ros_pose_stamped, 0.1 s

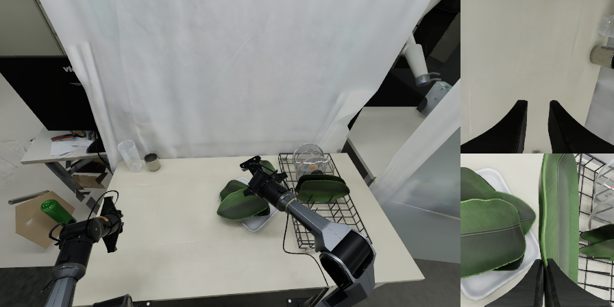R 374 -171 257, 54 -26 -80, 20 -88 43, 3. L 243 346 237, 57 11 -81, 80 14 58, 19. Camera -98 -7 913, 70 -3 -72, -2 -100 3
right_pose: {position: {x: 0.3740, y: -0.1714, z: 0.2565}, orientation: {x: 0.935, y: 0.159, z: 0.257, w: 0.184}}
right_gripper: {position: 0.0028}
left_pose: {position: {x: 0.2427, y: 0.3457, z: 0.2372}, orientation: {x: 0.611, y: 0.731, z: 0.236, w: 0.192}}
left_gripper: {position: 0.0188}

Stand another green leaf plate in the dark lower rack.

right_pose: {position: {x: 0.3702, y: -0.2270, z: 0.2877}, orientation: {x: 0.955, y: -0.045, z: 0.270, w: 0.113}}
right_gripper: {position: 0.0000}
left_pose: {position: {x: 0.2429, y: 0.3460, z: 0.2375}, orientation: {x: 0.611, y: 0.731, z: 0.236, w: 0.192}}
left_gripper: {position: 0.0189}
